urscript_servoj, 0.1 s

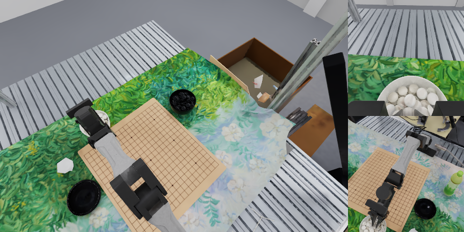R joints 4 145 118 -4 0 0, 664 50 58, 85 7 -53, 8 -100 0, 18. Camera 150 -2 805, 39 -30 -87, -61 -79 0
servoj([0.0755, 2.5378, 2.0535, -0.0693, -0.0022, -0.0042])
rq_move(194)

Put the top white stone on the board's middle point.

servoj([0.0727, 2.3884, 1.9957, -0.0473, -0.0006, -0.0087])
rq_move(200)
